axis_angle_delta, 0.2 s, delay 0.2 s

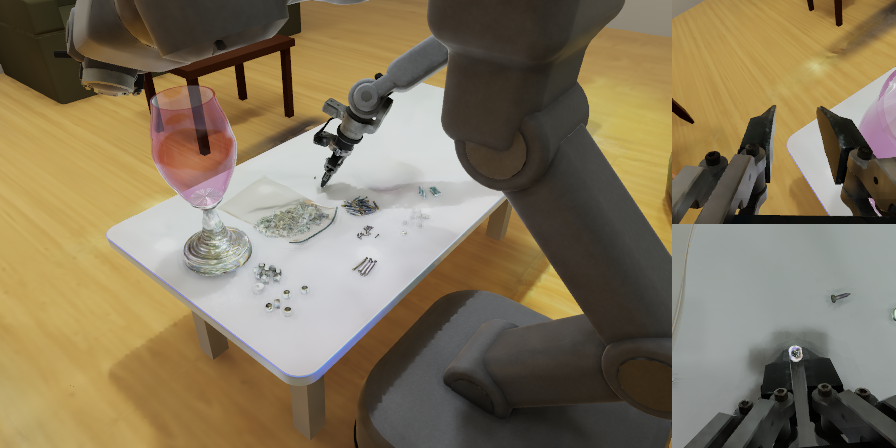R 508 -112 10, 39 14 -91, 34 -94 0, 11. L 556 385 417, 82 -31 -49, -48 -83 -29, 30. Camera -296 766 734, 53 -61 -59, -76 -65 -1

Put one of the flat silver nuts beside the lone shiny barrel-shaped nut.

right position: -0.3 0.0 1.1; rotation: -0.59 0.60 0.54 0.4; gripper: 0.8
left rotation: -0.81 -0.44 0.38 0.1; gripper: 3.0
